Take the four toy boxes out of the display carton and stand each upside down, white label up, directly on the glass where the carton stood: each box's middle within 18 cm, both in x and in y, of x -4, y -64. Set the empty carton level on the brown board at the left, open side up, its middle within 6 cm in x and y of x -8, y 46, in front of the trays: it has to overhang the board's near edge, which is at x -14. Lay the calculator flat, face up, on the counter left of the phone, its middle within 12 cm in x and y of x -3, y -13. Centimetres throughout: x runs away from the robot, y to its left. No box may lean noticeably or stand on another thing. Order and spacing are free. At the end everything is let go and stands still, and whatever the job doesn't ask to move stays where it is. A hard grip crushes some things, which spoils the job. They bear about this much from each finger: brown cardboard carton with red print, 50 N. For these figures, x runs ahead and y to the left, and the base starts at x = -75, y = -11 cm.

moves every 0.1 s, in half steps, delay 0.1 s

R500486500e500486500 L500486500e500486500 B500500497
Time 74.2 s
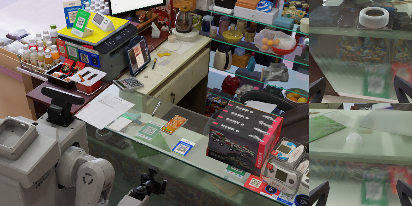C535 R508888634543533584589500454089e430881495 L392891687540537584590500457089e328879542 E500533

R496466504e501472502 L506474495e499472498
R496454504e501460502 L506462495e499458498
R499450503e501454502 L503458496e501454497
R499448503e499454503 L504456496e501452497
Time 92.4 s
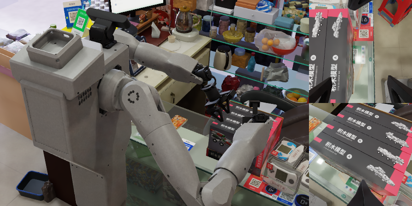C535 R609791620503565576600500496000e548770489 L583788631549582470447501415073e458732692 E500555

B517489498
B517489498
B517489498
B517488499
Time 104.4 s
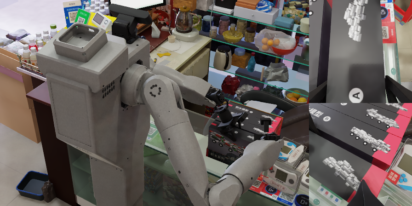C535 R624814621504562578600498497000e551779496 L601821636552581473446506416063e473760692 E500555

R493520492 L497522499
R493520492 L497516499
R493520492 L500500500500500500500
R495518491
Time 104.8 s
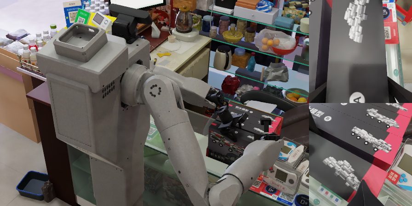C535 R624814621504562578600498497000e551779496 L601822636552581473446507416063e473762691 E500555

R495518491
R493518492
R511500487 L500502500500500500460
R530482483 L500504500500500500460
R551468476497502502514 L499504498498500501460
R567454472496502498506 L498504501500500500460
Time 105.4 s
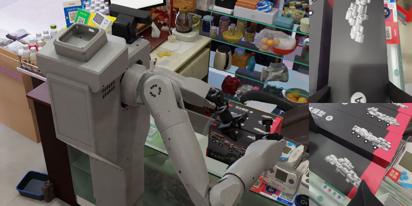C535 R626813618502564577600501497000e553778495 L601822636553581474446508416053e473762691 E500555

R566450467501500497507 L499496498500500500460
R563454465e521492504 L499488498
R552464466504500500507e511502507 L497468499
R544466473507498501506 L495452496
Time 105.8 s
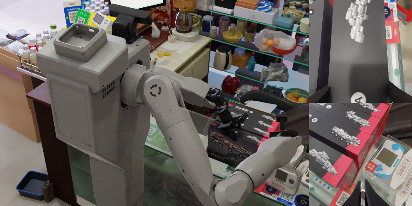C535 R639804611502565576600500497006e558774495 L601822636552581474447508416053e473762691 E500555

R528464484512494500509 L501426493
R520464491516494500506 L506406494
R512462498519492501509e501518513 L510392497
R509466500519492501507e500522516 L510392497
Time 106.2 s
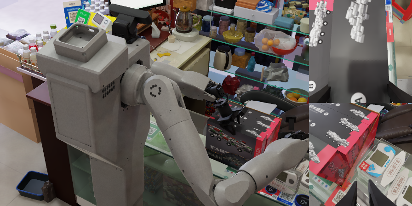C535 R643798607497558581600502502018e559774496 L599808636550583474447506416053e473757695 E500555

R512466500521492500509 L508390498
R511466499522492502506 L508386498e517432525
R512464498522492502509 L501384502498502492490e504426535
R511464499521492500507 L492382509498502488490
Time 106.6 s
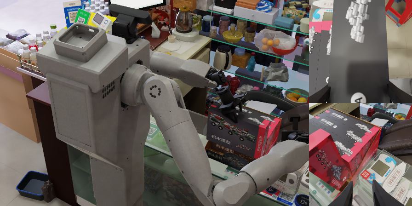C535 R644793606492549587600503507027e559776498 L598792634549582472446504416053e473751698 E500555

R511466499519492501509 L469398527492500477490
R511464499519492501506 L446424538484498472490e408482566
R511464499521492500509 L417452549476500465490e366496576
R509462500521492500507 L403456560471500461490e338514571
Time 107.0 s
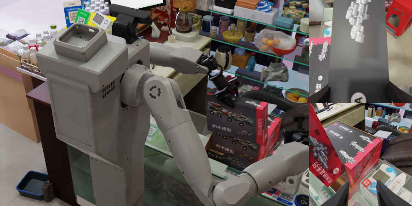C535 R645786605485536592599504515039e560778501 L589775637560571464445503416053e461745707 E500555

R497466506523490503510 L401456565470498451490e318542555
R486468512522488506506 L401456561465498446490e312560538
R490480510515492503500 L416466546470498455490e344556524
R472484520516488505507 L409474547468498452490e337570510
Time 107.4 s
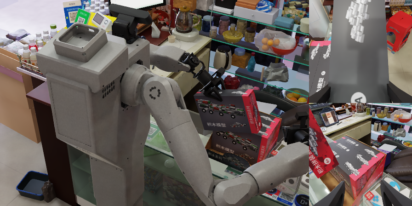C535 R644781606478525594598505521047e561780503 L579770644571555457446504416053e443748714 E500555

R451480530521480509507 L410474551465498446490e333580494
R424480548526472513511 L411476553463496443490e336584478
R410482556527470515507 L409482554462496441490e344584464
R396480564528466516511 L408488552463496443490e357580455
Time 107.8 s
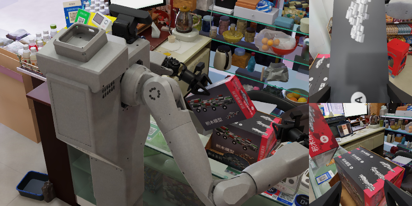C535 R630779613460508591592510539059e560784508 L564766652584519449447503415053e416760713 E500555

R391480567528464516507e497524527 L411488550463496443490e376574448
R392480568528466516511e501522527 L414484547463496443490e395568445
R392480566528466516507 L416482546464496445490e412564442
R394476565529466515511 L424486548467494450490e430556445
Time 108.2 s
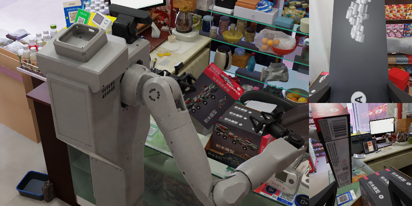C535 R611778625441489580579513560070e559789513 L551764659584486448448502415053e399771706 E500555

R391478567530464517508 L430490547470494455490e446550450
R399480562528468516510e509524543 L446492535476496465490
R413478557527472515506e516514539 L463492523481498474490
R434480542519478510507 L478486517486498480490
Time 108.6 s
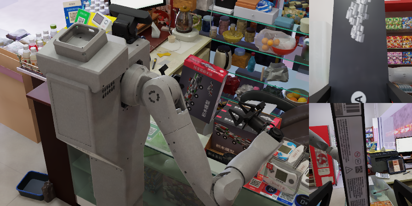C535 R586776639426466558558509581084e558795523 L538764665577455455449500414053e388779697 E500555

R450480533517482506500 L486484515491496484490
R470482524514490504500 L494486510497498490490
R478490517509494504500e520494507 L497486506498498492490
R491492508505498502500e522486494 L499486507e501514490
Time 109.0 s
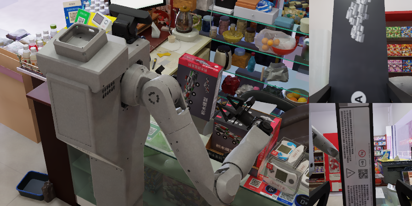C535 R578773644423458547551504586087e560797528 L536764667575450456449500414053e387781695 E500555

R500496500 L499484507497498495490e501514490
R506494499 L502488503
L501494497
L501488502
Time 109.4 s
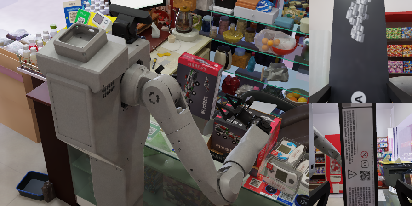C535 R578773644422458547550504587087e562795528 L536763667575449457450499413053e387781694 E500555

L500490504
L499494503
hold
hold
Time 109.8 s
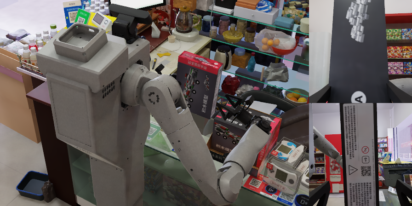C535 R578773644422458547550503586087e562795528 L536761668574448458450500413053e387782694 E500555

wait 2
R493494504
R483488507 L500504500
R467478514499498498500
R455474518e517484486
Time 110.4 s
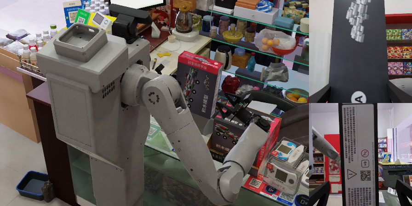C535 R576770645422458547551502586087e562795527 L536761667574448458450500413053e387782694 E500555

R449474524497498499494e518486487
R448476522498498497494
R464482518499500498494
R473490513 L500504500e499514489
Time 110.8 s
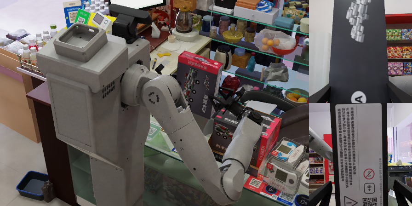C535 R567764650422460547551503586081e564793526 L536761667574448458450500413053e387782694 E500555

R486500508498498501460 Le499514489
R495504503500498500460 L501506497
R500504500500498500460 L502510495
R500502500500500500460 L502506499
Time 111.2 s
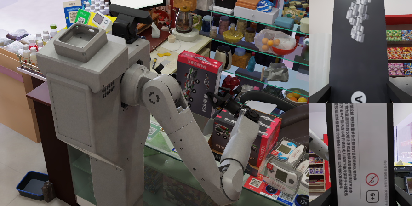C535 R565764651422460548551504586059e563794526 L536761668574447458451500413053e387783693 E500555

R500502500500500500460 L500506500
R500502500500500500460 L500506500
L500506500503500501528
L500506500503500501528
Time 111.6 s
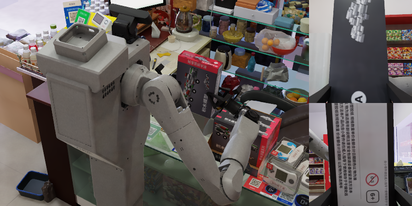C535 R565764651422459548551504586059e563794526 L536761668574448458450500413055e387783693 E500555

L500504500500500500525
L500508500500500500506
R502496499 L500508500
L500508500
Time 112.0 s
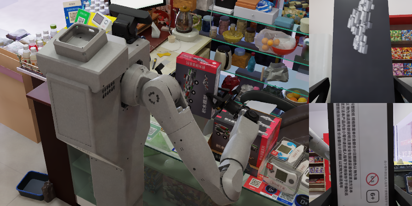C535 R564765651422460548551504586059e563794526 L536760668574447458450500413079e388783693 E500555

Re508498498 L500506500
Re510496497 L488514507
L476522514
R509502495 L456540523501498506500
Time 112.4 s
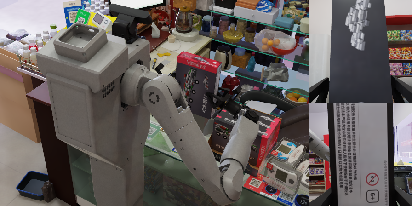C535 R564764651422460548550504586059e564793526 L535760667573447457449501414079e386782693 E500555

R517498490 L439556530504498511500
R539490487 L436560513514498529488e413468492
R555484487499504498490 L442556491522498543488e408454497
R563480517498514497490e533482506 L450552469528500549483
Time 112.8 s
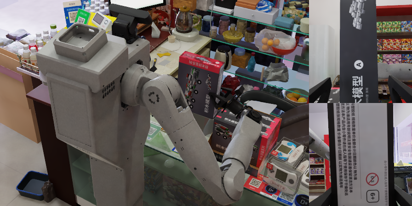C535 R568763650422459548551504586059e565792526 L526770670579460454450500413071e375778692 E500555

R563478547497520495490e534488524 L458548471528500549491
R564478572496526493490 L488552467528500546487
R562476577498526492490 L512554464529500543493
R560476581499526494490 L552560454525502541491
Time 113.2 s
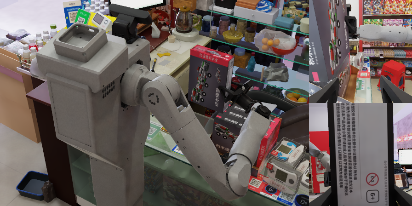C535 R581759659429464560563504578059e571790530 L520781665587498451451500413052e366769694 E500555

R561476580499526494490 L576560448524506539500
R557476573499526494490 L591554449520506532494e612556515
R533484541500514496490 L572534464515504519500e588548505
R528486537500512496490 L569542468513502518500
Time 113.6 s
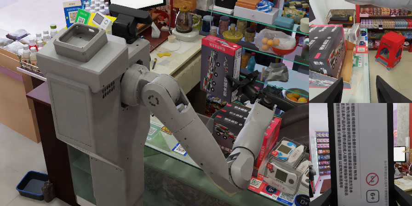C535 R592754674440468573576503565059e575790539 L535793654582530451449501414042e382774698 E500555

R517494525501506497490 L554540474510502517500
R524492530499510498490e503508526 L564546475512502521500
R514492513 L559530474511502515500
R520492523501510497490 L568536471514502517500
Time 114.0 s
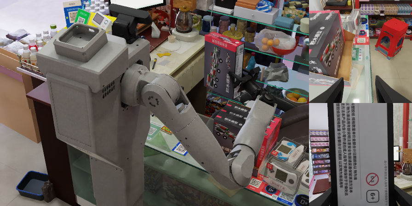C535 R595754679442469576579503561059e576790543 L546802650577545454448501414041e397779699 E500555

R518494515501506497490 L556534473512502516500
R515494514501506497490 L577554466517502525493e618522489
R510494510 L602564454520504532493e656520483
R507500508 L617584447524504539493e684510476
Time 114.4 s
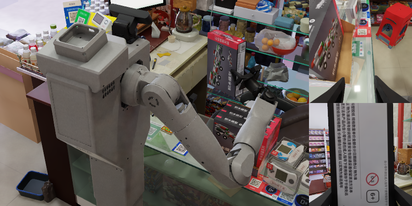C535 R597753681445470577581502559059e576791545 L555809646570557457448501415036e412781698 E500555

R506500506 L629590436525506541500e705496469
R504500502 L629594443526506538500e702486464
R504500502 L627602449526504538500e701478457
L616606457524504535500e682478452
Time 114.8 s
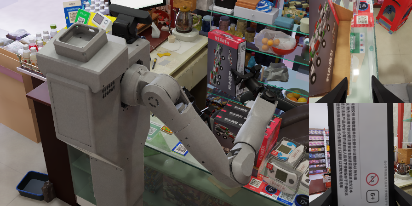C535 R597752681445470578581502559059e577791546 L569821639558572462446499416031e435782695 E500555

L605608461522502531500e665478446
L589600470519502526500e640482446
L576590476516502521500e616486448
L555564483512500514500e581490461
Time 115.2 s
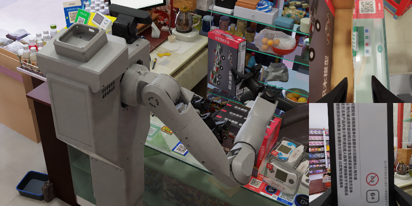C535 R598752682445470578581502559059e577791546 L584838635545584470445500416031e456779689 E500555

L534536490507500508500e548494475
L513510495
L503506505
L501506511
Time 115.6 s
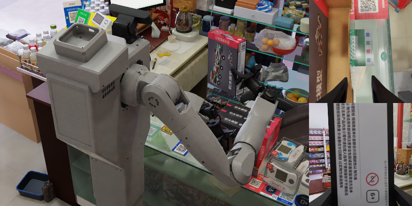C535 R598752682445470578581502558059e577791546 L589842631542586472444500417031e465778684 E500555

L499506507
L499504507
L498504505
L500504504
L499504503
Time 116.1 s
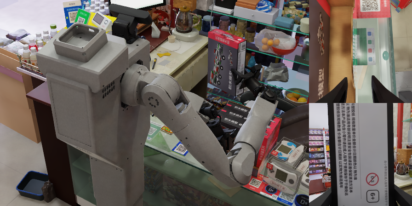C535 R598752682445470578581502558059e577791546 L589842632542586472445500417031e465778684 E500555

hold
L500504500
L500504500
L500504500
L500504500
L500504500
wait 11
L504510500
L509516500
L518530499
L526538492
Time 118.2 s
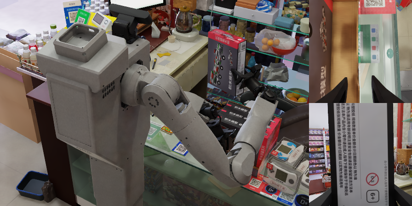C535 R598752682445470578581502558059e577791546 L589844635542587473446500416031e466778684 E500555

L528544484
L526546481
L521548477e517528453
L521546477e515532450
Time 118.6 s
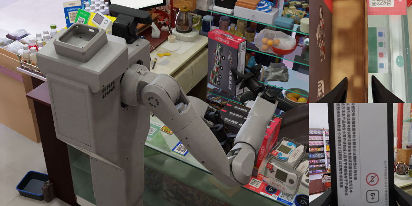C535 R598752682445470578581502558059e577791546 L594852634542587474445501416031e470779679 E500555

L511538475
L509522479
L506508487499500498469
R500504500 L504504495499500498469
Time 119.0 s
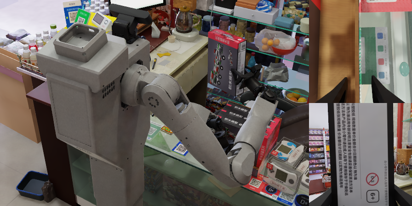C535 R598752682445470578581502558059e577791546 L596858631541587473445500417025e472783673 E500555

L501502497500500500483
hold
L503502498
L503502498
hold
L502500499502500496498
L502496499508500493498e489518493
L502496503512500493498e486520492
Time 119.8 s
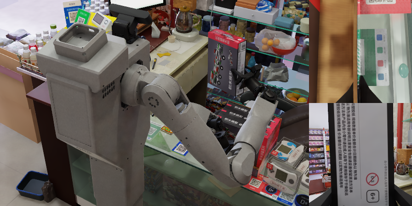C535 R598752682445470578581502558059e577791546 L596858630541587473445500416003e472783672 E500555

L502488499511500491498
L499480498509500492498
L496458498508500493498
L498440501505502493497
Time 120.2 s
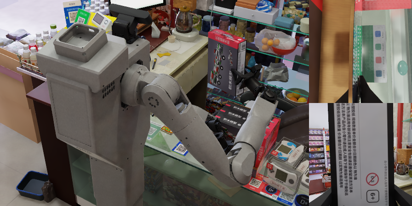C535 R598752682445470578581502558059e577791546 L593858629542588478446505416003e468786672 E500555

L493428508504502491497
L494420517505500488497
L475424528506500485497
L456436536507500484497
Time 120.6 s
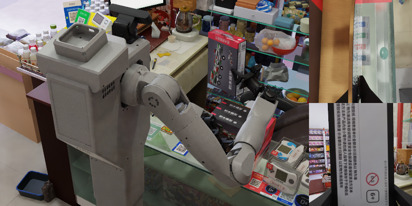C535 R598752682445470578581502558059e577791546 L584850629540589477445503416003e460786678 E500555

L430452539506500487497
L416466546506500490497
L411468546505500488497
L411466546505498488497
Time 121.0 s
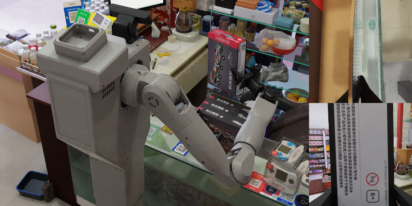C535 R598752682445470578581502558059e577791546 L568848634540589477445504417003e446787686 E500555

L409466547505498488497
L407466543504500486497e392478552
L403466548506500485497e386470551
L399464553506498487497
